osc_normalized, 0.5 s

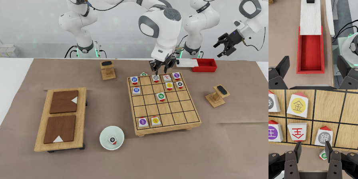R 423 102 171, -3 2 -100, 24 -97 -3, 49. L 219 474 138, 0 -55 -84, -100 1 0, 87. Camera 1052 -54 873, -59 1 -81, 0 100 2

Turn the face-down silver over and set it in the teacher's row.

[-0.020, 0.105, -0.005, -0.004, 0.002, 0.018, -0.10, 0.000, 0.000, 0.000, 0.000, 0.000, 0.000, -1.00]
